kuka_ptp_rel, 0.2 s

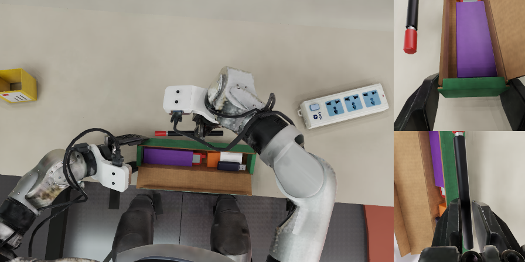R joints -106 -27 98 27 60 40 68, 279 2 97, -27 26 -93, 96 5 -27, 10. L joints 3 67 -15 -16 -5 -18 -37, 228 112 48, 38 -75 -54, -81 1 -58, 51. Camera 132 -12 852, 19 3 -98, 14 -99 0

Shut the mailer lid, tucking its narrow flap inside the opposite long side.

R: GRIP(0.0)
L: PTP_REL {A1 0.09, A2 0.04, A3 0.07, A4 0.01, A5 0.00, A6 -0.08, A7 0.01}
L: GRIP(39.9)
